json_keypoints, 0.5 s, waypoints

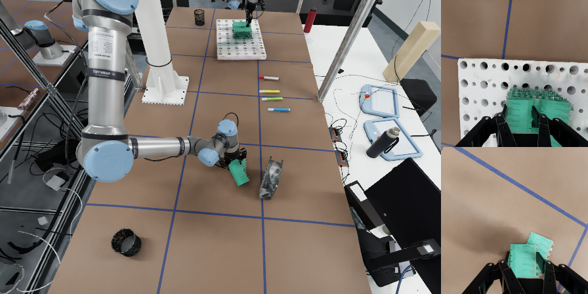R 459 -549 12, 15 3 -99, 89 44 14, 65. L 514 710 102, -11 5 -99, 11 -99 -6, 60. Camera 419 -1140 1004, -3 57 -82, 100 7 1
{"right": {"points": [441.2, -553.1, 131.2, 420.7, -567.8, 6.3, 496.5, -530.5, 18.7]}, "left": {"points": [528.0, 703.9, 221.1, 518.9, 670.4, 99.5, 510.0, 749.5, 104.5]}}

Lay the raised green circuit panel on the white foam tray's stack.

{"right": {"points": [441.2, -551.9, 130.4, 420.7, -567.3, 5.7, 496.3, -529.9, 17.7]}, "left": {"points": [527.5, 702.9, 221.4, 519.6, 665.2, 99.0, 509.3, 754.8, 105.5]}}
